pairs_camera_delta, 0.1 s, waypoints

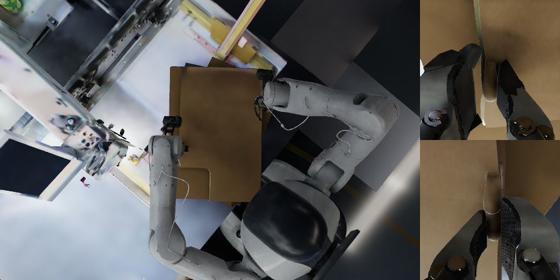R 212 -143 1446, -11 4 99, 99 4 11, 9. L -122 34 1430, 10 4 99, 99 3 -10, 9. Camera 1540, 0 -5 -100

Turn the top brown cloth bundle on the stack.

R: position x=+0 y=+0 z=+0 rotation rx=-0.4 ry=-0.1 rz=-0.3 grip=-9 | L: position x=+2 y=+2 z=+2 rotation rx=-0.1 ry=-0.1 rz=-0.2 grip=-9
